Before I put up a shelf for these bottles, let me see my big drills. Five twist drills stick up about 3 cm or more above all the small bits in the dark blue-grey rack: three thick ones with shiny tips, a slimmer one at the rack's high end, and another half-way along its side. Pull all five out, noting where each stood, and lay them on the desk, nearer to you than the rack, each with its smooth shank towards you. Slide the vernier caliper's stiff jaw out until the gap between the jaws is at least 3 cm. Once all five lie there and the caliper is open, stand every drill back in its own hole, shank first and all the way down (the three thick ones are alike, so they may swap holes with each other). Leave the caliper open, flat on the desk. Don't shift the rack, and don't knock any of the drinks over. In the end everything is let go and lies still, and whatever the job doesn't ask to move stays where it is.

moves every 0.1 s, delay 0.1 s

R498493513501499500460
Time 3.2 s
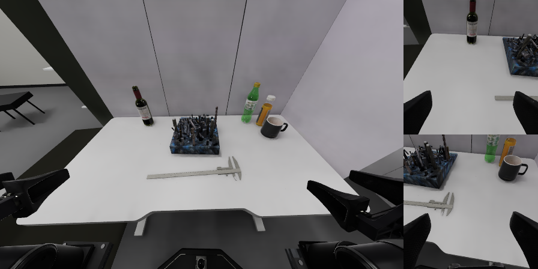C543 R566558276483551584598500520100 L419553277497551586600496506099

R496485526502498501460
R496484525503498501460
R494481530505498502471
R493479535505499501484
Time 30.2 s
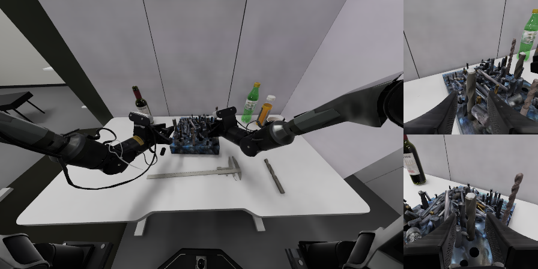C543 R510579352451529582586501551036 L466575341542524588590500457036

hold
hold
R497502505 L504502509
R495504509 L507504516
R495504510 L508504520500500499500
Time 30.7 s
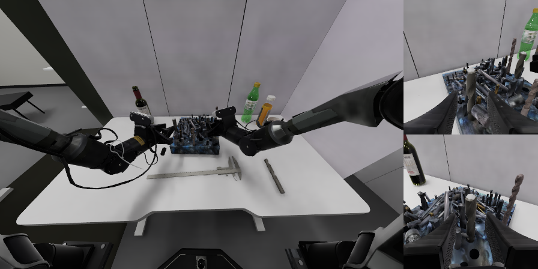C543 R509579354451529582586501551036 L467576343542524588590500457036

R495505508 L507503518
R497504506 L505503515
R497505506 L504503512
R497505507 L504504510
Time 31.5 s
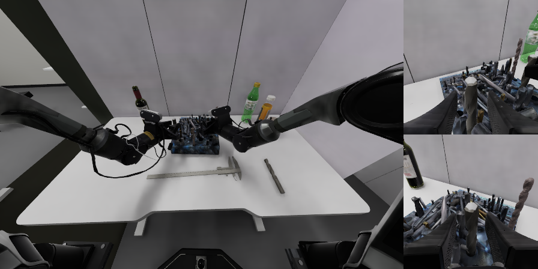C543 R506581359451527583586501551036 L470578350542523588590500457036

R499505503 L502502505
R500504501 L500501503
R501504500 L500500503
R501504499 L500500502
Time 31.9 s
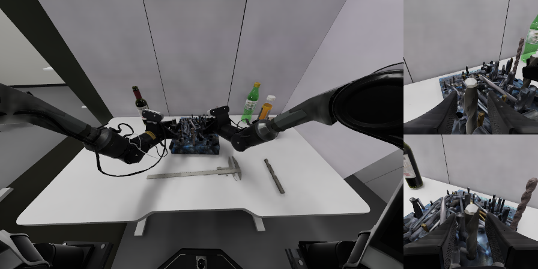C543 R505582360451527583586501551036 L471578351542523588590500457036

R501504499
R501503499
R501502499
hold
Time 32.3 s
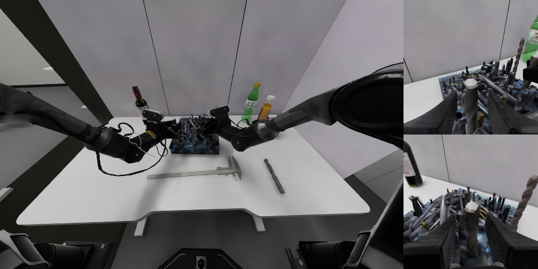C543 R505583360451529582586501551036 L471579351542524588590499457036

hold
hold
R500500500501500500465 L500500500500500499464
R500500500501500500465 L500500500500500499464
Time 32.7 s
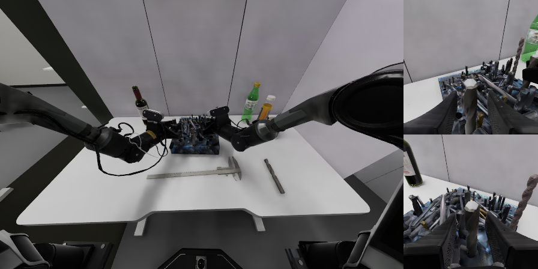C543 R505583360451529582586501551022 L471579351542524588590499457020

R500500500500500500480 L500499501500500500480
R501500500500500500486 L500499500500500500485
R500500500500500500486 L500500500500500500485
R500500500500500500486 L500500500501500500485
R500489500 L500488500
R500478500 L500476500
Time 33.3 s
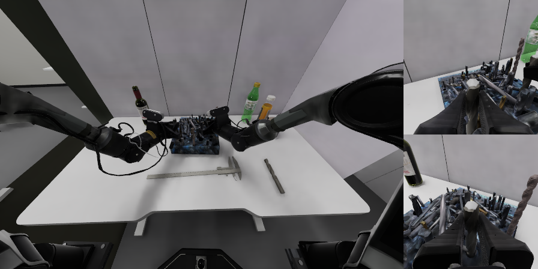C543 R505583360451529582586501551016 L471579351542524587590499457015

R500456500 L500454500
R499436501 L500434500
R506439497500501501490 L499432500
R512451492498501500490 L498437500
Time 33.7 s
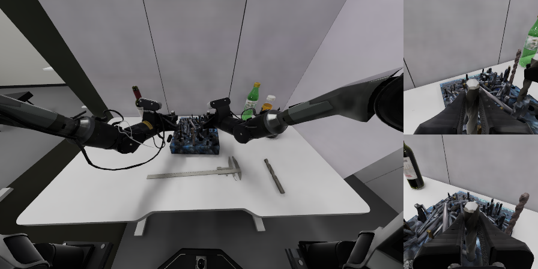C543 R506570359452532581586500551016 L471564352542526587590499457016

R517463489496502499490 L498443499
R513474493497502499490 L498458499
R521485490493503498490 L487475491497498501490
R528493485490504496490 L475488483491496503490
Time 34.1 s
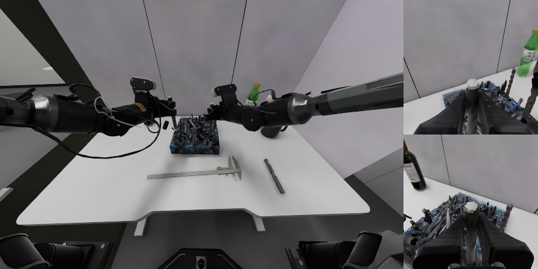C543 R510564355454540579587501550016 L470553351541528587590499457016

R528495485490504496490 L473493481490496504490
R529500483488504495490 L471502479488495505490
R531503481485504495490 L470510477485495506490
R525501485488504496490 L476509482488496504490
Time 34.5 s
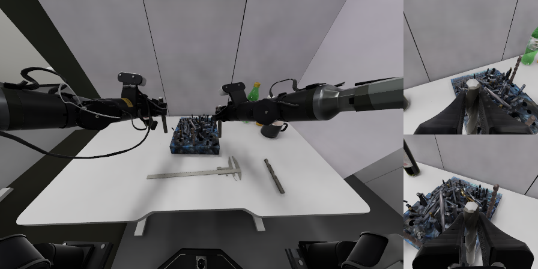C543 R520566349460555573589503546016 L461555345535544583593498462016

R525504484487504495490 L476511482486496504490
R528506483485505494490 L474514481484495505490
R532509481482506493490 L471517479481494506490
R533508481481507493490 L472517479480494505490
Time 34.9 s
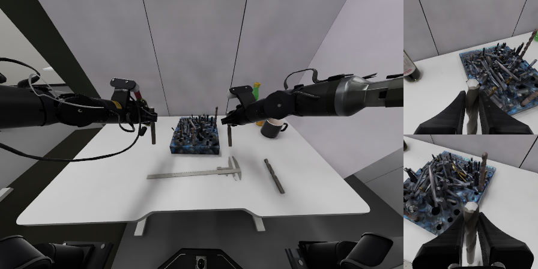C543 R529571342469572562591504541016 L452563338526563573595498468016

R531507483482507494490 L473515481481493505490
R530507483482507494490 L474515482481494505490
R529509484482508494490 L475517482480493505490
R529511483481508494490 L476519483479494505490
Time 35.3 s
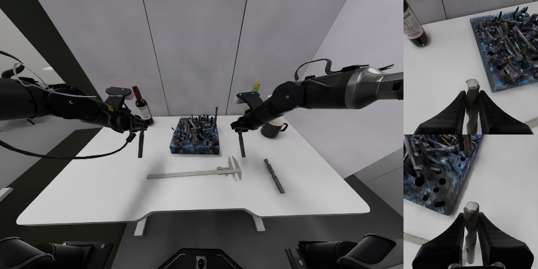C543 R539576335479587545594505534016 L443570331516581557597498476016

R529515484480508494490 L477523483478493504490
R529518483479508493490 L477525483478493504490
R528520483479508493490 L478527483478493504490
R528521483479509494490 L479528483478493504490
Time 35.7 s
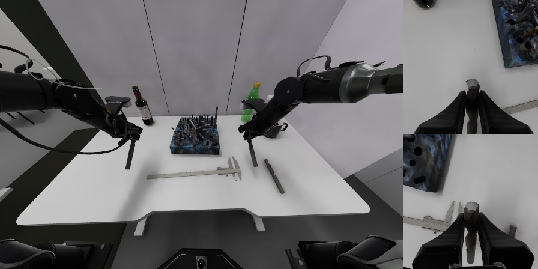C543 R547583329488596525597505525016 L435579326508593535599498484016

R528523483479509494490 L479529483477493503490
R527524483479509494490 L479531484477493503490
R526527483478509494490 L481533484477493502490
R525529484478509494490 L482535484477493502490
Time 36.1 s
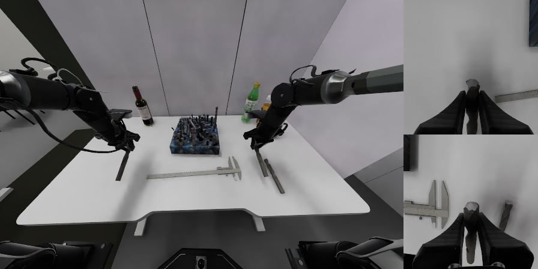C543 R555592324495600503599504516016 L428590321502600510600499493016

R518519488485507496490 L488523488484495501490
R516521489486506496490 L490524489484496501490
R515522490486506496490 L491526489484496500490
R515524490485505496490 L491527489485496500490
